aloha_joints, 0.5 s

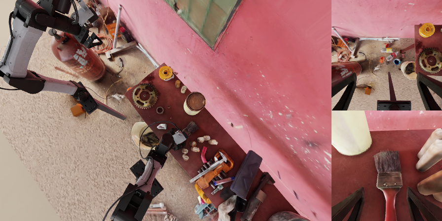R joints 22 79 16 24 21 15, 314 -248 42, 81 -6 -59, -7 -100 1, 68. L joints 14 76 99 -84 6 11, 272 356 311, 48 1 -88, 2 -100 0, 98. Camera 225 -215 946, 12 14 -98, 77 -64 0
[0.240, 1.334, 1.725, -1.470, 0.103, 0.194, 1.00, 0.381, 1.373, 0.278, 0.419, 0.366, 0.266, 0.69]

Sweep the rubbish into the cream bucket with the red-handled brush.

[0.240, 1.334, 1.725, -1.470, 0.103, 0.194, 1.00, 0.318, 1.560, 0.316, 0.580, 0.315, 0.224, 0.64]
